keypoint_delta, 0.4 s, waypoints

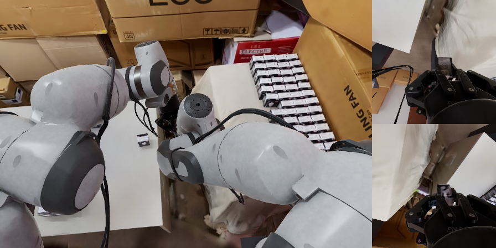R -2 848 346, -9 98 15, -83 1 -55, 32. L -23 851 378, 27 86 -43, 84 0 55, 32. Camera 1136, 0 90 43, 100 0 0

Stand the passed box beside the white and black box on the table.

R505497496521500515479501487 L496500506473499483527500518
